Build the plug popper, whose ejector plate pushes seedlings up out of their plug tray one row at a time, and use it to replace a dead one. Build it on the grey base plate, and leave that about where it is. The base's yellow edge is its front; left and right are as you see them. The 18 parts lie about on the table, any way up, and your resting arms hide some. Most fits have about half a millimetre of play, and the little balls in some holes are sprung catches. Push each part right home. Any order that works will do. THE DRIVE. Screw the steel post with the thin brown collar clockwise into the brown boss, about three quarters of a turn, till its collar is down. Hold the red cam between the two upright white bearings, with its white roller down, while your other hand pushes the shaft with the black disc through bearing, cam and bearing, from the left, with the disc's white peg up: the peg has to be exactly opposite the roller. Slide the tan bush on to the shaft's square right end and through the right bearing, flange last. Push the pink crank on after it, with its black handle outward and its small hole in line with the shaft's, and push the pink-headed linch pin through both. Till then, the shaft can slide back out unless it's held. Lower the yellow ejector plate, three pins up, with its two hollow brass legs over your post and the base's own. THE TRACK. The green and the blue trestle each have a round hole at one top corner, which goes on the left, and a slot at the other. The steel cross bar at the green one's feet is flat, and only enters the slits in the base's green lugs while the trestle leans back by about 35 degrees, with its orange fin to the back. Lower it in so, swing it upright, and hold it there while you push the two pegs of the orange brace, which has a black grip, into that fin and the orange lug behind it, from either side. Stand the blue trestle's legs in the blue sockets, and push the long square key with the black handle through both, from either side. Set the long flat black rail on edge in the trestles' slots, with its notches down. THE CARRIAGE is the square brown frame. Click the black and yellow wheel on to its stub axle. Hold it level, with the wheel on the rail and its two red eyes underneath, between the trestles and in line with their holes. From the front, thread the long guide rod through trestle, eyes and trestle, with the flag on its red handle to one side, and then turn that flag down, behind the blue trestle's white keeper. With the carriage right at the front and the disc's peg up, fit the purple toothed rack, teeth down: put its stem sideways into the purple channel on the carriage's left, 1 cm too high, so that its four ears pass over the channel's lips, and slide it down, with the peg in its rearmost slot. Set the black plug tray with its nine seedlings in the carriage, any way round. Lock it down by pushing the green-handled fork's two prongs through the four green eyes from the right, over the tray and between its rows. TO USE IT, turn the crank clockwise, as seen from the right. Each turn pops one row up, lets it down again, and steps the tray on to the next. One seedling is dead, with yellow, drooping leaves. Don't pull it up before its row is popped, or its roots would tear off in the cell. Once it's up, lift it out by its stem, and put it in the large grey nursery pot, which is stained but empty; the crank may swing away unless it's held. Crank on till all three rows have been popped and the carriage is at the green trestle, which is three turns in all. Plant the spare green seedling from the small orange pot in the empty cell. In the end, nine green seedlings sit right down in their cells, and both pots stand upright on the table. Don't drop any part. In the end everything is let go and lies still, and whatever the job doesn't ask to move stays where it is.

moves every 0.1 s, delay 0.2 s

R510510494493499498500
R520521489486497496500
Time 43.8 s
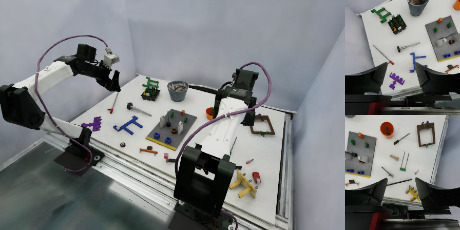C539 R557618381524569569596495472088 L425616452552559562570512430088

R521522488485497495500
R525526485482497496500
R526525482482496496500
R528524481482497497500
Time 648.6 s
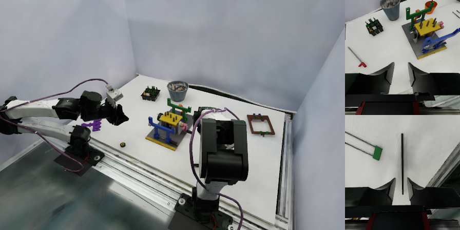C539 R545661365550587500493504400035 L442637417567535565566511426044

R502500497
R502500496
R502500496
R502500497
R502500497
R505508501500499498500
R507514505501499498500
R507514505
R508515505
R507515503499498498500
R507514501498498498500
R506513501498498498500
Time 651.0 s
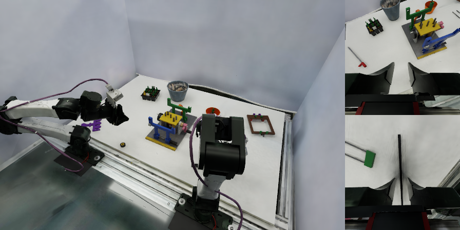C539 R548671364550586499491503400035 L442637417567535565566511426044

R502502499498498499500
R502502499498499499500
R502502499
R502502499498499499500
R502502499497498499500
R502502499497498499500
R501502499
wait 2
R501500500499499499464
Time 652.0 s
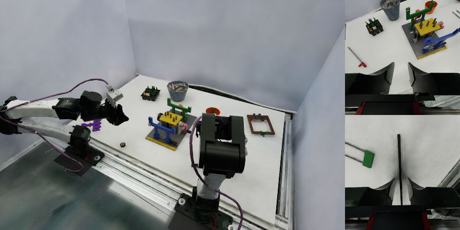C539 R548671364550586498492502400035 L442637417567535565566511426044

R501500500499499499464
R501500501499499499476
R501500501499499499494
R501500501500499499494
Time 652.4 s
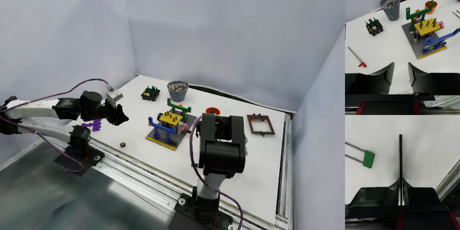C539 R548671364551586498492502400006 L442637417567535565566511426044

R501500501500499499494
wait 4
R497486503497494501494 L503494499494500494500
R493472505496490502494 L506488499489499488500
R494472506496490502494 L507487499489500488500
R490468518498487504494 L506481501489498484500
R485470525497484505494 L505478502488497482500
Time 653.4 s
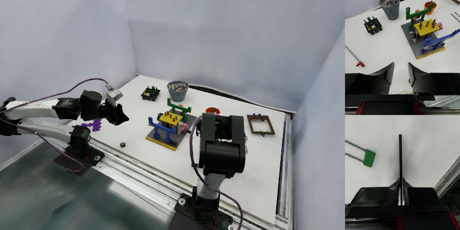C539 R548669364551586497496500400006 L442637417567536565568506426044

R484474527497484506494 L505478503489497482500
R481474532498483506494 L502477507492495484500
R479475531497483507494 L500478509494495486500
R477472532497482507494 L497477511496493487500
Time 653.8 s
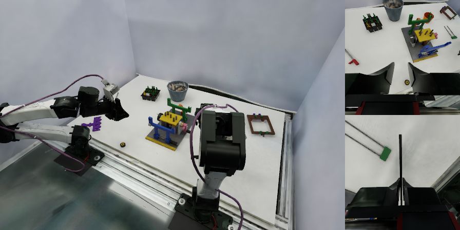C539 R547661372551586503508498400006 L442634419568534565571490431044

R476469536498481507494 L497482509498495489500
R475469535499480506494 L500488505499497493500
R474469533498480506494 L501495501500499496500
R473469532498480506494 L502497501
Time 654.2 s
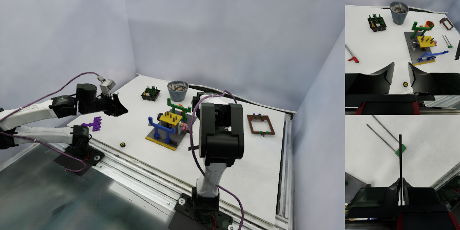C539 R544653382548587509524497403006 L440631422565532569575482437044

R472468532499480506494 L502497501
R472470530499480506494 L502498501
R469470529499479506494 L502497501
R467470530500479506494 L502497501
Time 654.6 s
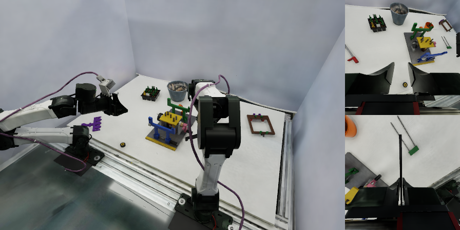C539 R539644393545588516541496409006 L440630422566531569575481437044

R468472527500480506494 L502498501
R466473527501479505494 L502497501
R465473527501478505494 L502497501
R467477524501480505494 L502497501
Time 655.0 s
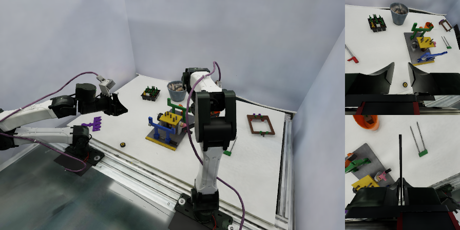C539 R533636402541588525556497417006 L440630422566531569575481437044

R464479527503478505494 L502497501
R462481528504477505494 L502497501
R465483526505480505494 L502498501
R460487530507479505494 L502499500
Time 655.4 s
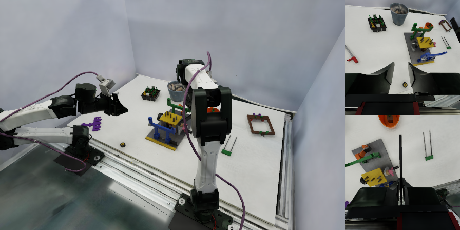C539 R526630410536588532570497429006 L440630423566531569575480437044

R460491531509480505494
R463492529509483506494
R466500524508486506494
R472504517506489506494 L499502501
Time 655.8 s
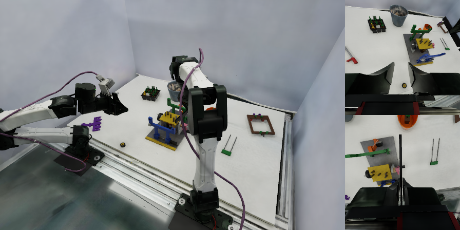C539 R518630416530587539581498442006 L441629423566530569575479437044

R475508513505491506494 L499502501
R478510508503492505494 L499502501
R481509505502493505494 L500502500
R483505504502495506494
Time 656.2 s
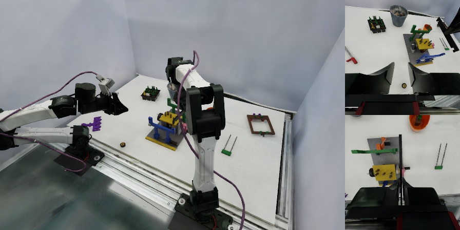C539 R514632419527586543586499449006 L441629423566530569575479437044

R485504503502496506494
R485504502502496506494 L500502500
R486502502503496506494 L499502501
R488500504503497505494 L499502501
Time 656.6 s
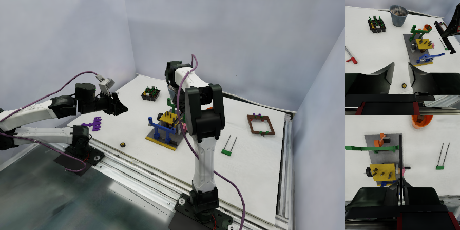C539 R513636418527587542587497450006 L441629423566529569575479437044

R489498506503497504494 L499502501
R489495507504498504494 L500502500
R489495507504498504494 L500502500
R489495507504498504494 L500502500
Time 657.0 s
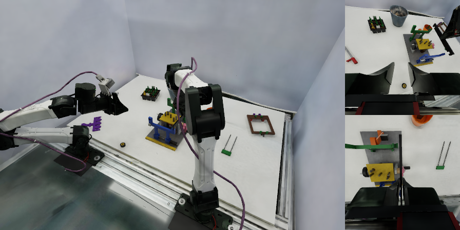C539 R514638417527587541587496451006 L441629423566529569575479437044

R489495507504498504494 L500502500
R490495507504498504494 L500502500
R490495506503498504494 L500502500
R491496504502498504494 L500502500
R492496503502498504494
R493496503502498504494
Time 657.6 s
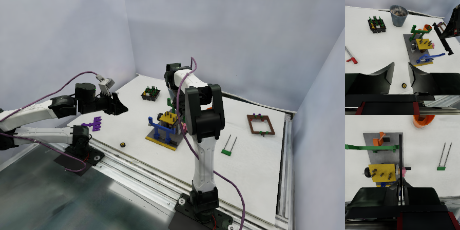C539 R513638418527587542587497451006 L441629423566529569575479437044

R493496503502498504494
R493496502501498503494
R493496501501498503494
R493496501501499503494
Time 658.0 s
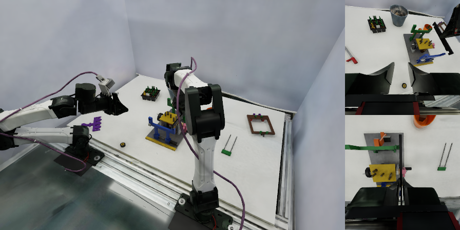C539 R513638419526587543587498451006 L441630423566530569575479437044

R494496501501499503494
R494496501501499503494
R494496501501499503494
R494496501501499503494
R494496501501498503494
R494496501501498503494
R495496501501499503494
R496496502
R496496502
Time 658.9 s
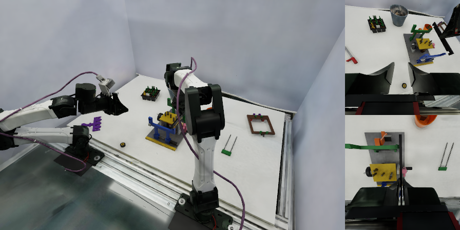C539 R512638419525587543588499452006 L441630423566530569575479437044

R497496502
R497496502
R497496502
R497496502
R497496502
R498496502
R498496502
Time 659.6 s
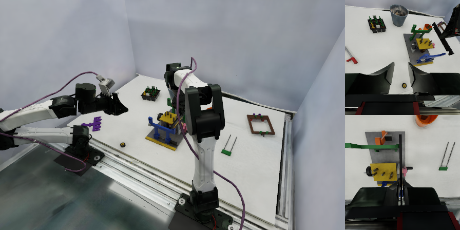C539 R512638419524587543588499452006 L441630423566530569575479437044

R499496502
R499495502
R499496502
R499497503502500500494
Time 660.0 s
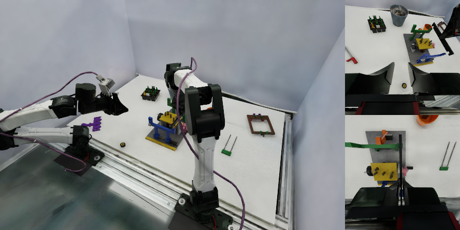C539 R511638419523587543588500452006 L441630423566530569575479437044

R499498504503500500494
R499500504503500500494
R500502503
R501504501
R501506499
R501507497500500498494
R502508496
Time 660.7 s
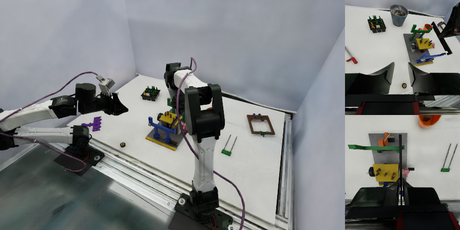C539 R511638420523587545588502452006 L441630423566530569575479437044

R502506496
R503504496
R504501497
R503500498
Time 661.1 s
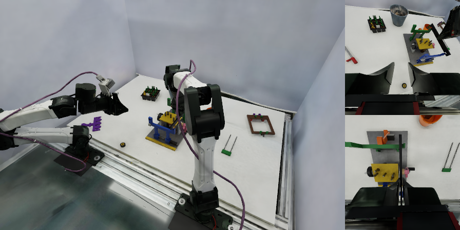C539 R510640419523587544588501453006 L441630423566530569575479437044

R504500497
R504499497
R504499497
R503499497
R504499497
R504499497
R504499497
R504499497
R504499497
R504499497
R503497499
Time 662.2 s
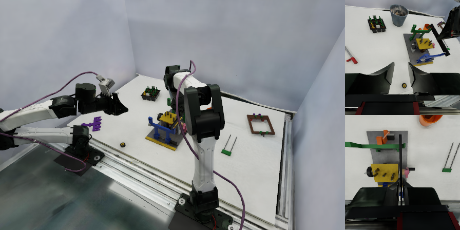C539 R510641419523587544588501453006 L441630423566530569575479437044

R503497499
R502497500
R502497500
R502497500
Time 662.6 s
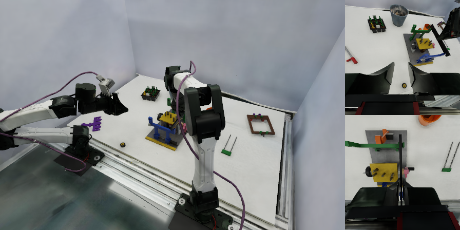C539 R511641419523587544588501453006 L441630423566530569575479437044

R502497500
R502497500
R502497500
R502498500
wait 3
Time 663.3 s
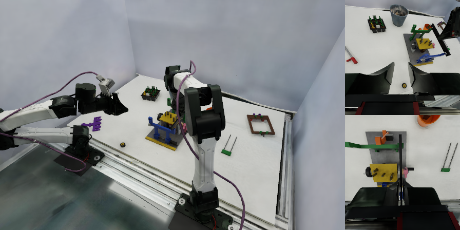C539 R511640419524586545588500452006 L441630423566530569575479437044

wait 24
R500502500
R500503500499500500494
R500502500
R500499500
hold
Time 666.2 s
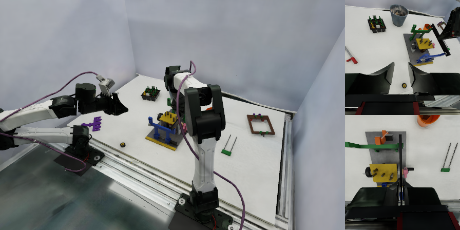C539 R511641419524586545588500452006 L441630423566530569575479437044

hold
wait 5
R499499502
R499500502
hold
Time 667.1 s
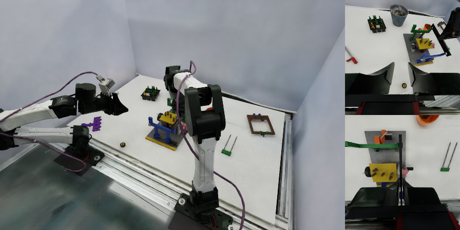C539 R511640418524586544588500452006 L441630423566530569575479437044

R499503500
R499503500
R500503501
R499503501
R499503501
R499503501
R499503501
R499503501
R499503501
R500504500
R500505500
R500502500
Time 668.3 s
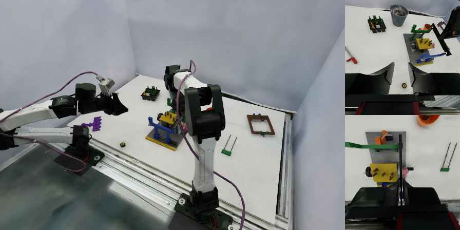C539 R511640419524586544588500452006 L441630423566530569575479437044

R500500500
hold
hold
hold
hold
hold
hold
hold
hold
hold
hold
R500503499
R500505498
R500503499
R499500500
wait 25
R501503499
R503506499
R503506499
R501503499
R500501500
hold
hold
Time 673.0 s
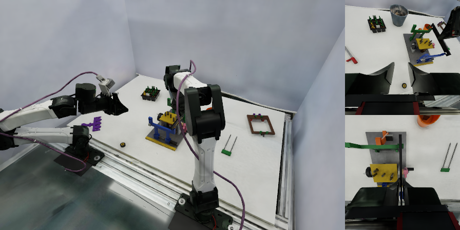C539 R511640419524586544588500452006 L441630423566530569575479437044

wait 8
R500501499
R501502499
R501502499
R501502499
R501502499
R501502499
R501502499
R501502499
R500502499
R500502499
R500502499
R501502499
R501502499
R500502499
R500502499
R500502499
R501502499
R500502499
R500502499
R500502499
R501502499
R501502499
hold
hold
hold
R500500501
R501500501
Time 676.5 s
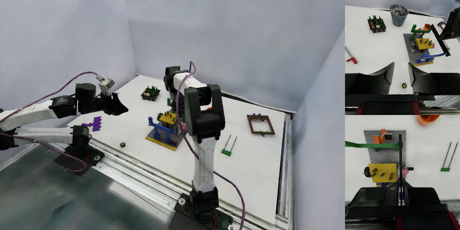C539 R511641419524587544588499453006 L441630423566530569575479437044

hold
hold
hold
hold
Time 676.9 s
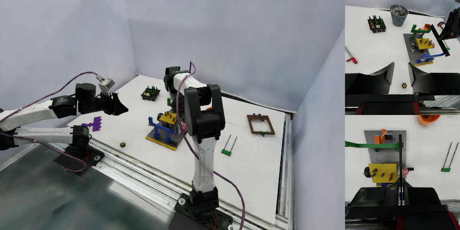C539 R511642419524587544588500453006 L441630423566530569575479437044

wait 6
R500500501
R500502501501500500494
R500503501
R500504501
R500502501
R500502500
hold
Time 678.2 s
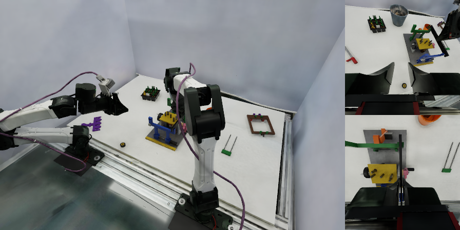C539 R511643419524586544588500453006 L441630423566530569575479437044

hold
hold
R500502499
hold
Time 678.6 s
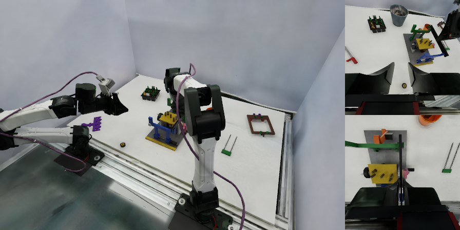C539 R511643419524586545588500453006 L441630423566530569575479437044

hold
hold
hold
hold
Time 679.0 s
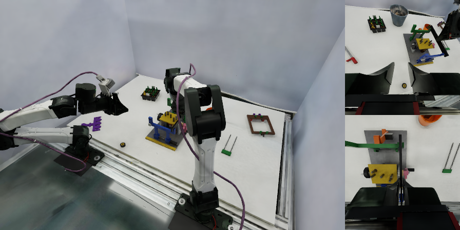C539 R511643419524586545588500453006 L441630423566530569575479437044

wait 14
R500502500
R500502502
R500503502
R500505501
R500506501
R500507500
R500506500
R500506499
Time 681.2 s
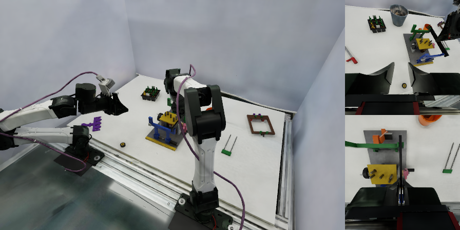C539 R511644419524586545588500453006 L441630423566530569575479437044

R500506499
R500506499
R500506499
R499506499
